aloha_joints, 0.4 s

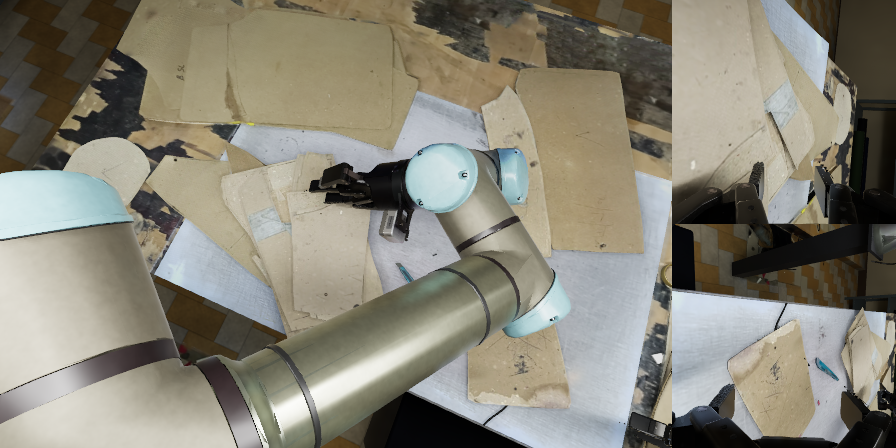R joints 38 -85 117 -83 -62 -60, 386 -377 135, 3 74 -67, 3 67 74, 87. L joints 49 -53 80 -68 -61 -66, 543 178 103, -18 80 -57, -12 56 82, 44. Camera 326 61 767, 25 11 -96, 40 -92 0
[0.849, -0.928, 1.389, -1.184, -1.071, -1.156, 0.50, 0.661, -1.487, 2.049, -1.447, -1.077, -1.043, 0.99]

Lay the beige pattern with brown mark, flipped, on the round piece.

[0.807, -0.609, 0.928, -0.929, -1.152, -1.283, 0.50, 0.661, -1.487, 2.049, -1.447, -1.077, -1.043, 1.00]
